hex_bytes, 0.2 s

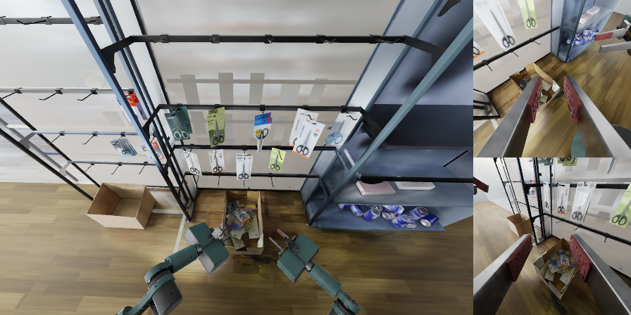R 162 717 216, -61 27 74, 77 0 64, 41. L -44 672 214, 59 60 54, 68 -1 -73, 23. Base. Camera 1383, 0 73 68, 100 0 0

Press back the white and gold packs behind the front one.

800800800800800800871800800800800800800BCC87F7F8807
